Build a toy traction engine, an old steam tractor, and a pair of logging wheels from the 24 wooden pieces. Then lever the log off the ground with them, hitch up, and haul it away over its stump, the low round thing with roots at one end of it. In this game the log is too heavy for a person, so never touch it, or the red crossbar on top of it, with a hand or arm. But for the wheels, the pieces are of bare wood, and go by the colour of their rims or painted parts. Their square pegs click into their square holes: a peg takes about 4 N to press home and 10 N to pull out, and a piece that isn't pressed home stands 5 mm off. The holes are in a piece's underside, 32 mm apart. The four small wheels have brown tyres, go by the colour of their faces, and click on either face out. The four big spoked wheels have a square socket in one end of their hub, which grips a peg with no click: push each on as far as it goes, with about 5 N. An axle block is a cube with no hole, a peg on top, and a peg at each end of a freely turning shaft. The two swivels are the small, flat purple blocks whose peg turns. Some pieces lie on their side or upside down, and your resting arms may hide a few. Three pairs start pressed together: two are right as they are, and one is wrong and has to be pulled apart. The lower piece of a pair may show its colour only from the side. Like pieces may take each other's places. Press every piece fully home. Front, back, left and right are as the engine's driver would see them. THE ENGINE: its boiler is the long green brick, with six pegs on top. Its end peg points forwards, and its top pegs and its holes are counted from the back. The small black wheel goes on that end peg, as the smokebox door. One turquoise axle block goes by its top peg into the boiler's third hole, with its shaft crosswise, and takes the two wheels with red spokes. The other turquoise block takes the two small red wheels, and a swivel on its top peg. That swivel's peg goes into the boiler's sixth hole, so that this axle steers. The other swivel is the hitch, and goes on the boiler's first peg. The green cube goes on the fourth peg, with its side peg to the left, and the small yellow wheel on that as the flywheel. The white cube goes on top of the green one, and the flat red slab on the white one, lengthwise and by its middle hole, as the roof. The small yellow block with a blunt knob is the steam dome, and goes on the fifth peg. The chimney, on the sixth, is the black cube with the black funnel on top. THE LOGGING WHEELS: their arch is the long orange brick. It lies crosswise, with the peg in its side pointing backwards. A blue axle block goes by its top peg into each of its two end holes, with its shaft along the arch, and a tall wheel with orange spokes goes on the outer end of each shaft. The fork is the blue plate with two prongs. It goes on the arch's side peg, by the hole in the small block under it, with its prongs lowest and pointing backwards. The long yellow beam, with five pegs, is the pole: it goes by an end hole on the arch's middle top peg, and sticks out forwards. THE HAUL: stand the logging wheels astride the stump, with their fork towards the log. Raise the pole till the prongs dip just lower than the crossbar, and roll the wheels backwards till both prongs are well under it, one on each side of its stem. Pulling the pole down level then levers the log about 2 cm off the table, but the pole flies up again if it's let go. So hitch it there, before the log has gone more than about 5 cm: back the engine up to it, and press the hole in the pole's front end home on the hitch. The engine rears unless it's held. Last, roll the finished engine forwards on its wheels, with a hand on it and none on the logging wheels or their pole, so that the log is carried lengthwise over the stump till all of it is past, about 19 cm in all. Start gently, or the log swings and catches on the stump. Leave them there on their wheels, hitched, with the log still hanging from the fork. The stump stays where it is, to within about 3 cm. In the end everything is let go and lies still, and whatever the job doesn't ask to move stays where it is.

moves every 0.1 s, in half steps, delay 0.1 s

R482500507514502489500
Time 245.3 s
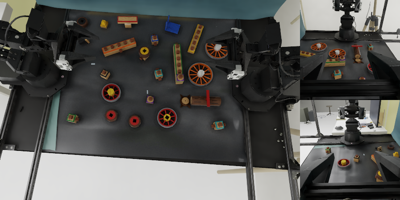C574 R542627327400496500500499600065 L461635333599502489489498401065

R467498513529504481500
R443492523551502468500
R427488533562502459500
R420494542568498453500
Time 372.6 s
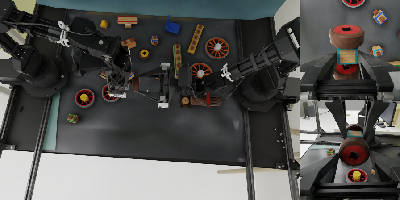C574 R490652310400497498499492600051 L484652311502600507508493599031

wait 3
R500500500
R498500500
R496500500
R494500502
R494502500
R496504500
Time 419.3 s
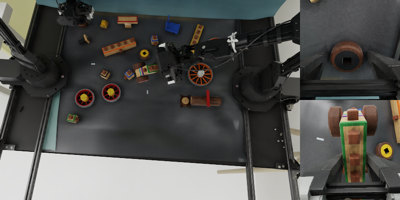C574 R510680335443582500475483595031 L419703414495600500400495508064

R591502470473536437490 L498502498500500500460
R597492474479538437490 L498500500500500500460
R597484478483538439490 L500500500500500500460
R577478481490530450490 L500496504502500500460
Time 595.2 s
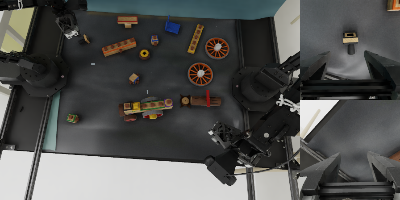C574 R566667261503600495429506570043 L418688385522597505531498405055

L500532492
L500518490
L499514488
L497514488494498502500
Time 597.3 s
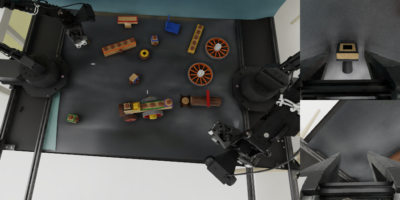C574 R566667261503600495429506570043 L420703384521598504538496407055

hold
L500500498500502500460
L500500498500502500460
L500500498500502500460
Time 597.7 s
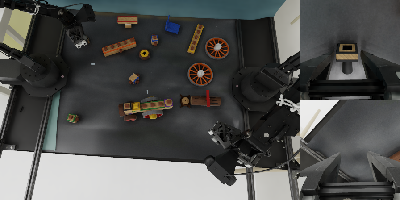C574 R566667261503600495429506570043 L420703384521598504537496407030

L500500498500502500471
L500500498500500500471
L500500500500500500471
hold
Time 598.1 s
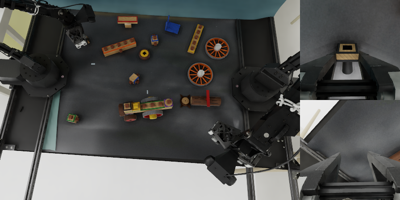C574 R566667261503600495429506570043 L420703383521598504537496407030

hold
L500498502
L502496502
L512470501500500496490
L522446501500498492490
L566428499503486476490
L604422495502476462490
L638428486498468448490
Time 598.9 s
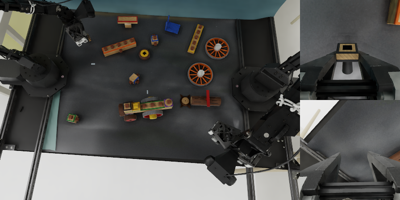C574 R566667261503600495429506570043 L429694381531595505543490410030

L651430481493464442490
L653432473485454441490
L651430467477446439490
L634434458470440445490
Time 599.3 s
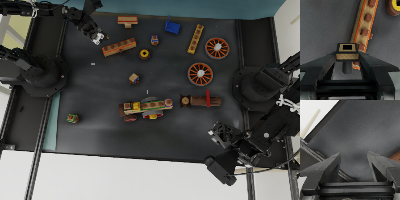C574 R566667261503600495429506570043 L455685374559580509558466426030

L618440455464434450490
L604444445458438452490
L595442440458442452490
L585444432452446452490
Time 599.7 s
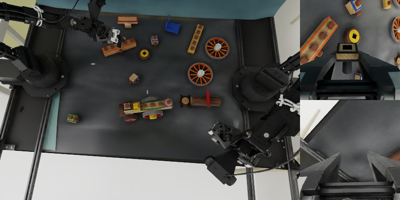C574 R566667261503600495429506570043 L476676362575564517566433466030

L577446429448448450490
L569452421446454450490
L562452417448460450490
L547462420446460452490
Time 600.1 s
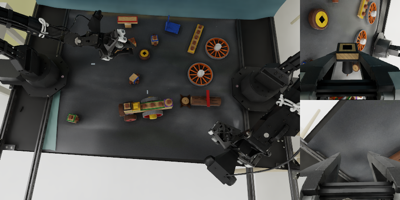C574 R566667261503600495429506570043 L488668347584550523547413516030

L533472420444458454490
L520474419442460455490
L514474415440464453490
L508468412438472449490
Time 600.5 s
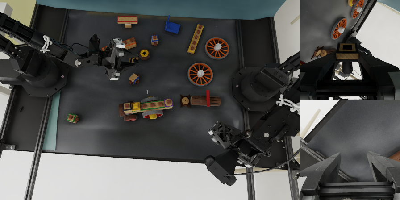C574 R566667261503600495429506570043 L493662333588537529514420558030

L504464408438478445490
L496460404436488445490
L490454400436494445490
L482456399434502447490
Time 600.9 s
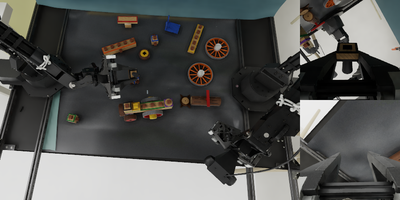C574 R566667261503600495429506570043 L491655317594520528484453587030

L475462397434506447490
L476488405444510456490
L478516413456510466490
L487534439477508479490
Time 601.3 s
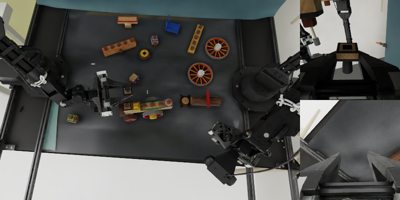C574 R566667261503600495429506570043 L485653302598504520480493598030

L496542460491504488490
L503524480498502492490
L503506488
L504492492
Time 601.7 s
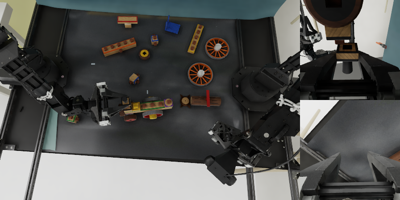C574 R566667261503600495429506570043 L484659298598501519481496598030

L504490492
L504490494
L504490494
L504492494
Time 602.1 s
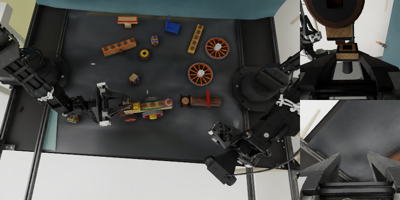C574 R566667261503600495429506570043 L484658298598500519481497598030

L502494496
hold
hold
hold
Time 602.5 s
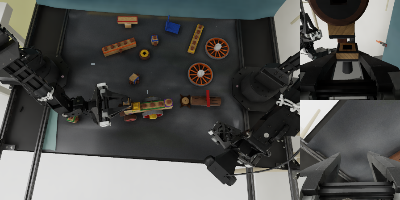C574 R566667261503600495429506570043 L484658297598500519481498598030

hold
L500498496498500502490
L500496492
L500500492
L500506496
L500510500
L500512502
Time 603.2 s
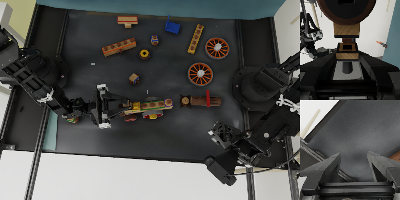C574 R566667261503600495429506570043 L484658296598500518482499598030

L500506502
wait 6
L500502500
hold
L500504502
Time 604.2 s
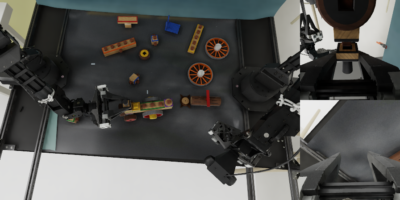C574 R566667261503600495429506570043 L484659296598501518482498598030

L500504500
L500504500
L500504500
L500504500
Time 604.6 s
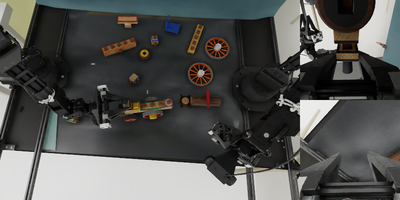C574 R566667261503600495429506570043 L484660296598501519481498598030

L500504498
L500504498
L500506498
L500510498
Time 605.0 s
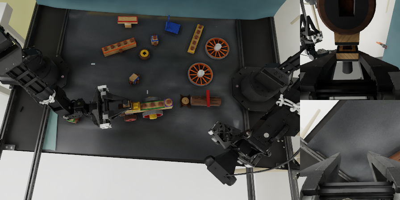C574 R566667261503600495429506570043 L484661296598500518482498598030

L502510498
L502506498
hold
hold
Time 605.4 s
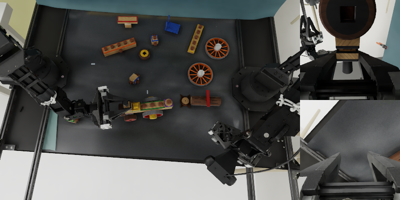C574 R566667261503600495429506570043 L484662296598500519481498598030

hold
L500508500
L500512502
L500516502
L500522502500502504490
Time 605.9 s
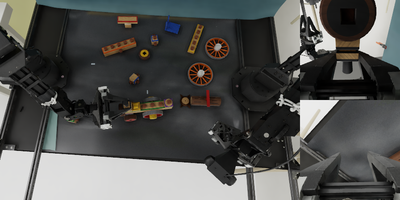C574 R566667261503600495429506570043 L484662296598500519481499598030

L502522502
L500522504
L500522502
L498520500
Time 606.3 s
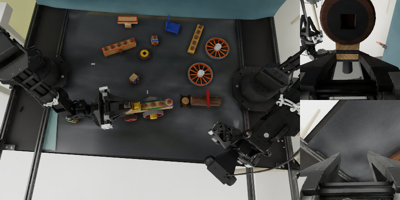C574 R566667261503600495429506570043 L485663296598498518482500598030

L498518500
L496520500500500506490
L496510500500500506490
L496502502500500506490
L496496502500500506490
L496488502
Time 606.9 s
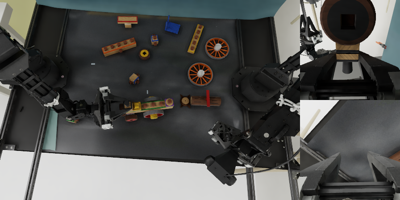C574 R566667261503600495429506570043 L485663296598499518482500598030

L494490502
L494492502
L494496504
L496494502
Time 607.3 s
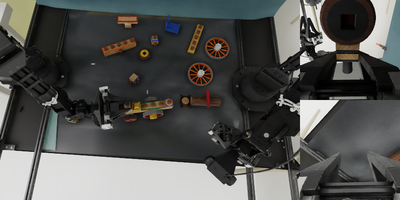C574 R566667261503600495429506570043 L485663296598501518482500598030

L496494504
L496496504
L496494504
L498496502
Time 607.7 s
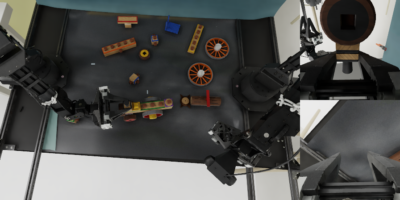C574 R566667261503600495429506570043 L485662296598501518482500598030

L500496502
hold
hold
hold
